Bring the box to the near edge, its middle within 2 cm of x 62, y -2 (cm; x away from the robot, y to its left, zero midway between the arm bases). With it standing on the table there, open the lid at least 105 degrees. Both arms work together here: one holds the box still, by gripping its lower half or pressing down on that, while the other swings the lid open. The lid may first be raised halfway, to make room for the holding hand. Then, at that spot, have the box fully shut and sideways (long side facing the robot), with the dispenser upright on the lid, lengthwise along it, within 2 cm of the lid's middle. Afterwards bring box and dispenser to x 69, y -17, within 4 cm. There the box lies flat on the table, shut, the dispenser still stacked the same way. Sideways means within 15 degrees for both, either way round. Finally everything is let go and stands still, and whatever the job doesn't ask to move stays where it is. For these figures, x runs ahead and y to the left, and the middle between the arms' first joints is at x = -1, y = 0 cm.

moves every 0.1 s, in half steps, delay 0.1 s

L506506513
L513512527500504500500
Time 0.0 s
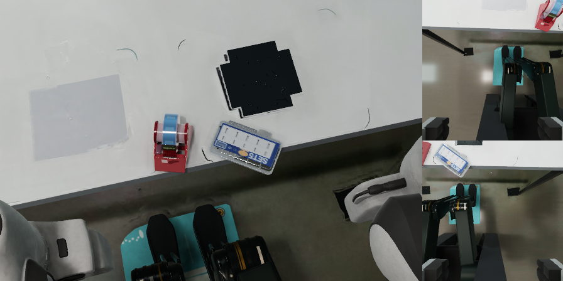C569 R570715309501600499597499525078e596628198 L446713281501600499597500526079e474627171

L528528563500508500500
L544546596498512500500
L564568637496516497500
L577586666495518497500
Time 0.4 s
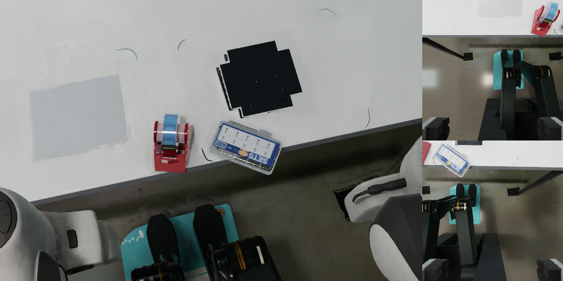C569 R570715309501600499597499525078e596628198 L448715287499600503598501522079e473625176

L586602693493518496500
L592612706491518496500
L592618712491518496500
L592620714493520496500
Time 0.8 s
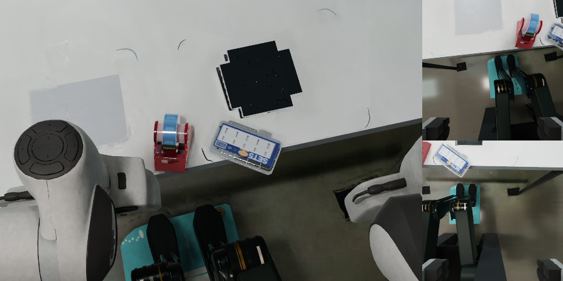C569 R570715309501600499597499525078e596628198 L460726311499600503599501511079e468621203

L584618704495518497500
L575614694496518501500
L561604667495516503500
L553596645497512504500
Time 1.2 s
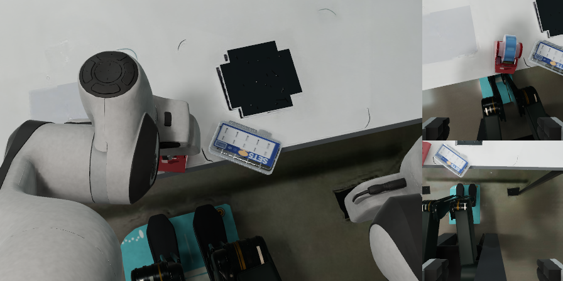C569 R570715309501600499597499525078e596628198 L473741338502600501600498501079e466628235

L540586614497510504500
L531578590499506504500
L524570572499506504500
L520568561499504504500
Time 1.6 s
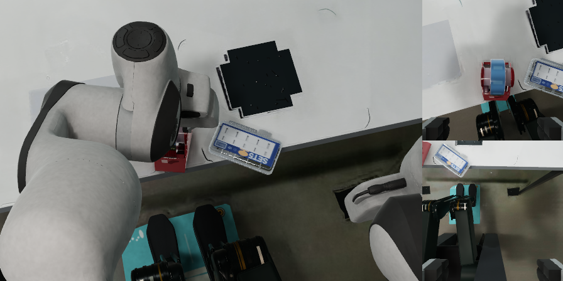C569 R570715309501600499597499525078e596628198 L479753354502600500600498496079e466639253

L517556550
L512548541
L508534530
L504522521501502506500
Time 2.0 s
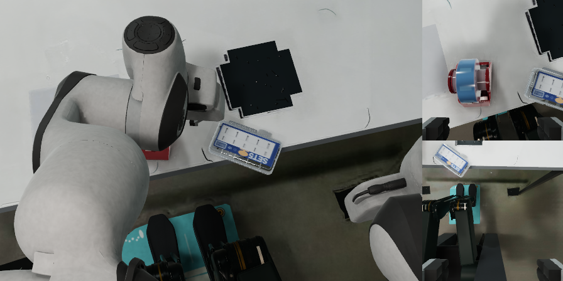C569 R570715309501600499597499525078e596628198 L482760360503600499600497494079e467646260

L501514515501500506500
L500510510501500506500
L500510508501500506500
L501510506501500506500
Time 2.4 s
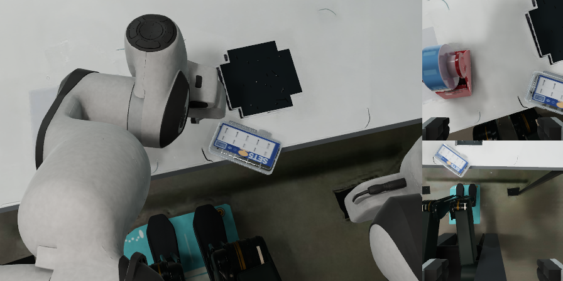C569 R570715309501600499597499525078e596628198 L482761361502600499600498494079e467647262

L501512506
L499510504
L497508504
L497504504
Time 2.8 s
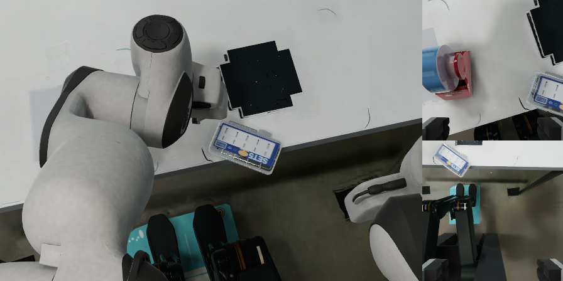C569 R570715309501600499597499525078e596628198 L482762362500600499600500494079e467648262

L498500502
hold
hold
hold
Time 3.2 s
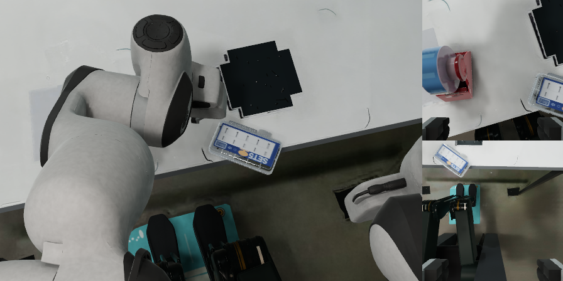C569 R570715309501600499597499525078e596628198 L482762362500600500600500494079e467649263

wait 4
L498498498
R495504505500492500500 L497496495500494500500
R488508508500486500500 L493496493500488500500
R473518521502462500500 L485494485500472500500
R459528533502444500500 L478492477500458500500
R440544547502416500500 L470490467500442498500
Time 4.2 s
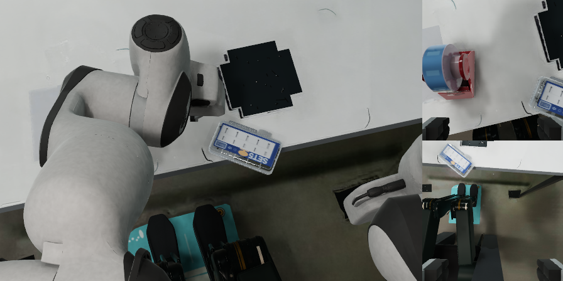C569 R569715310501600501594499533078e596627199 L481763362499600500600501502079e467648263

R427558559500396500500 L463484458500430498500
R416570573500382500500 L459480449501418496500
R410578584498376500500 L458476443499410494500
R402586595498374500500 L457474438501402494500
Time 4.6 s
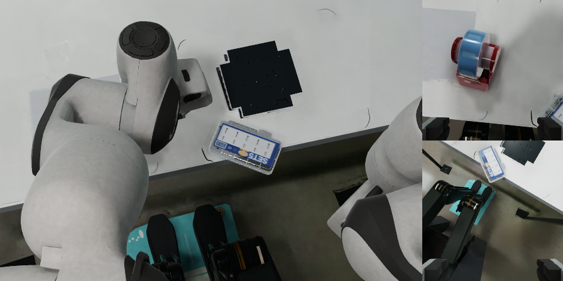C569 R558721316497600504566499575078e596624210 L475763360497600500593503537079e468646261

R394592601496372499500 L457474438501400494500
R387598606496372499500 L457474438501398494500
R381602607496374501500 L460476437502400492500
R378604608496376501500 L463478440502404492500
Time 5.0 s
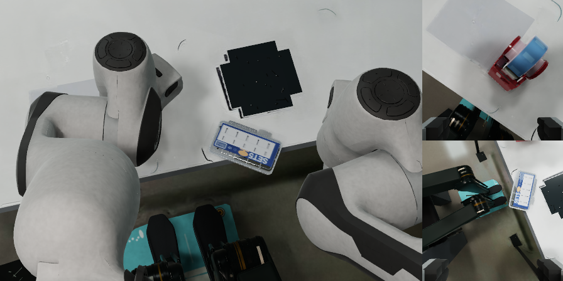C569 R542733330494600502498498600078e587622236 L466760353497600500558502581079e468642256

R378606608496376501500 L465480442502410492500
R381604607496376501500 L472482447502422492500
R384604603493376503500 L477484453502430492500
R387602596493374503500 L487486461502448492500
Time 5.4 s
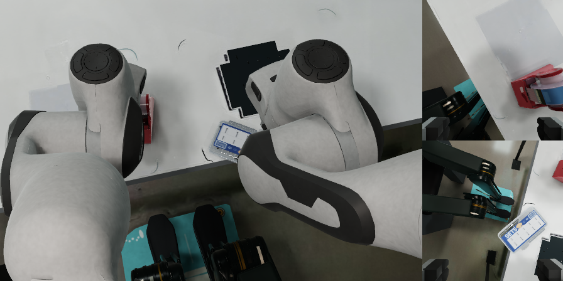C569 R528744342494600498445498584078e574626255 L460759348497600500524501597079e469639253

R393600589491374502500 L494488468502460492500
R407592579489376502500 L503490474500476492500
R418586573487376502500 L508492479500486492500
R438578563490374500500 L510494482500492492500
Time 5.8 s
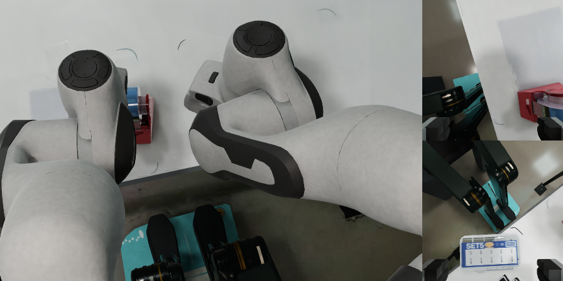C569 R512756352496600492406499534078e562637272 L457758346497600500506500600079e469637251

R450572555490374498500 L511494484500494492500
R460570547491374496500 L509494484499496494500
R465570542491374494500 L509494484499496494500
R466568538493374495500 L509492485501498494500
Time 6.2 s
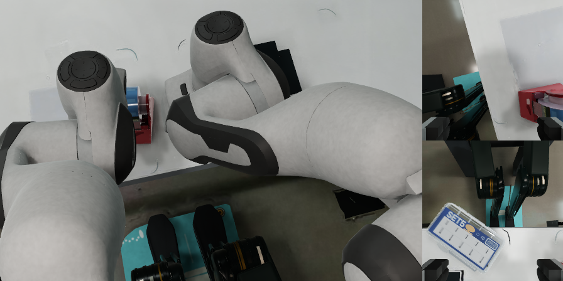C569 R505766359503599489405500470078e558647283 L457758345498600500504500600079e469637250

R469570535493374495500 L506492489
R471566531493388495500 L502494492
R476560528493404495500
R483548525495430497500
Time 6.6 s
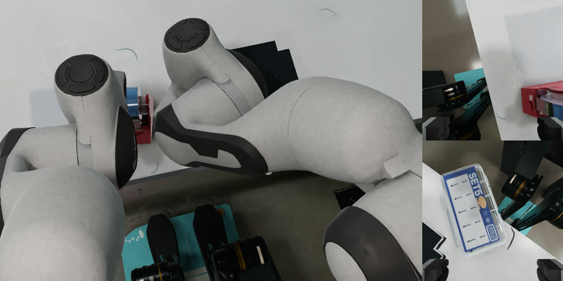C569 R500774362512599492439501421078e555656289 L459757343500600500502500600079e469636249

R488538520496450497500e511546537 L497504504
R495526515496470497500e516534532 L499504504
R498516512496482499500 L499504504
R502510511496490499500 L499504504
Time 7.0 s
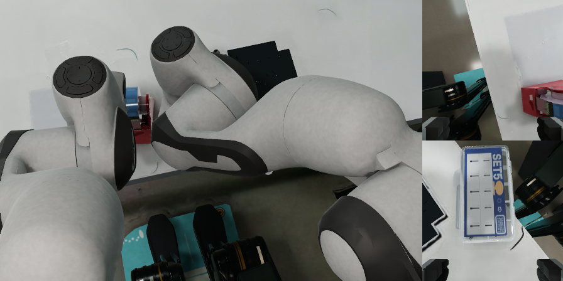C569 R498778364515599494460501408078e555661292 L458756343500600500503500600079e469636248

R502508509496494499500 L499504504
R501510506498494498500 L499504504
R499512504498494498500 L499504504
R499512504 L499504504
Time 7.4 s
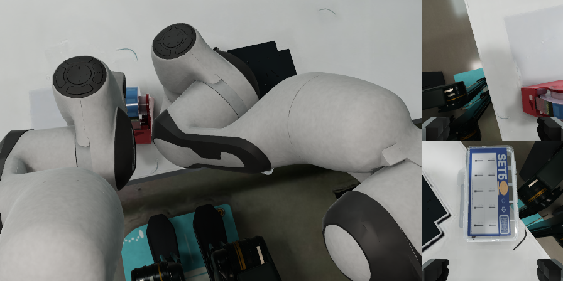C569 R498778365516599494462501407078e556661293 L458756343500600500503500600079e469636248

R499510504 L499504504
R501506504 L499504504
L499504504
L499504504
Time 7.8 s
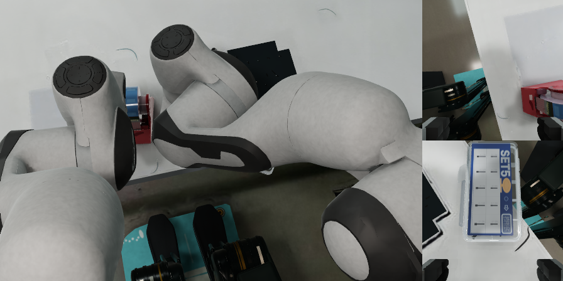C569 R498780366516598494464500407078e556663294 L458756343500600500503500600079e469636248

R500496498 L499504504
R499496496 L499504504
R501496496 L499502504
R501498496 L501500504
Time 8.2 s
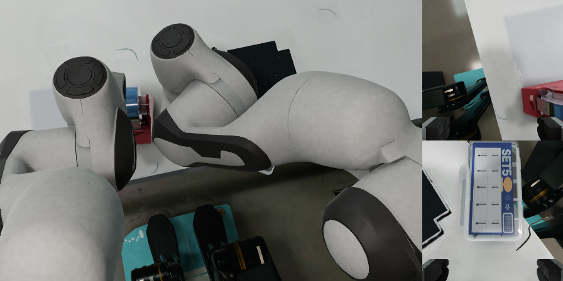C569 R498780366516599494464500407078e556663295 L458757343500600500503500600079e469636249

R502498498 L501498504
R502498498
R502498498
R502498498
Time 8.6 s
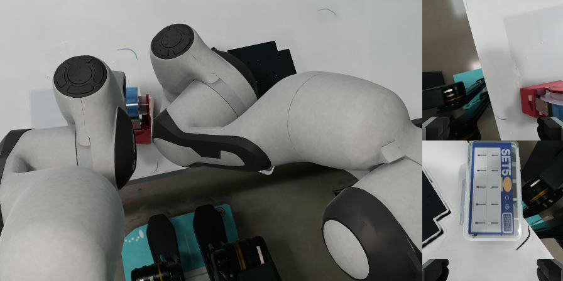C569 R498780366516599494464500407078e556663295 L458757343500600501503499600079e469636249

R502498498
R502498498
R502502498
R502508498
R503520496
R503530496e513520519
R504536499e516526522
R502540500
R502536500497506504500
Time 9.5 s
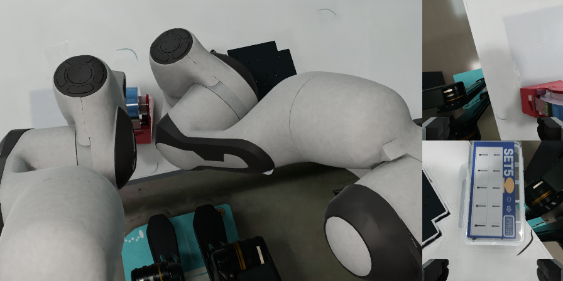C569 R499782365518598495466501406078e557664295 L458757343500600500503500600079e469636249

R500528502499506504500
R496520501501506504500
R496514501501506504500e519514516
R498514500501504504500e525512517
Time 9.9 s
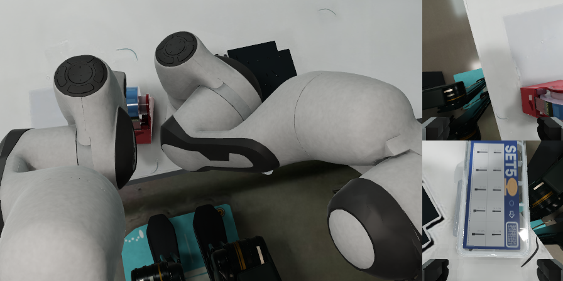C569 R501785365518598493465500406078e559666297 L458757343500600500503500600079e469636249

R505514497501506504500
R514516493499506504500
R518514489500506502500
R513512488
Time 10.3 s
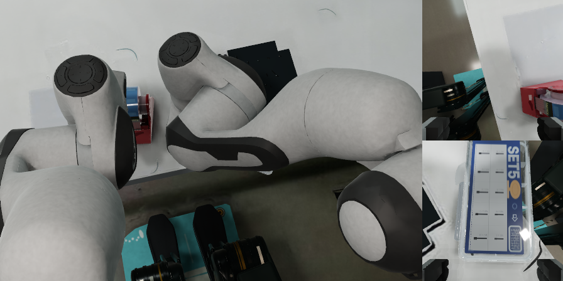C569 R502785365518598493465500406078e561666298 L458757343500600500503500600079e469636249

R508508489e525500509
R502506490503504505500e523500509
R500504492503506505500
R499506494501506504500
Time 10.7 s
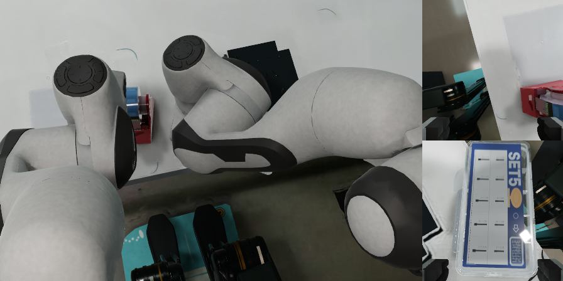C569 R504786364518598493465500406078e563666299 L458757343500600500503500600079e469636249

R497506495501506504500
R495506495501504504500
R495506495501504504500
R495506497
